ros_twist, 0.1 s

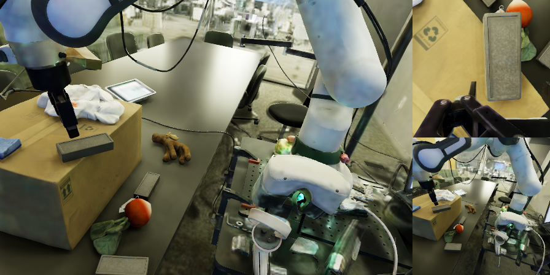R 606 237 339, -11 -11 -99, -80 59 2, 76. Camera 190 656 678, 16 -84 -52, -95 -27 15

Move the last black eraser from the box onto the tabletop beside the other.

twist: {linear: {x: 0.000, y: 0.000, z: -0.003}, angular: {x: 0.01, y: 0.01, z: -0.03}}
gripper: {position: 0.076}
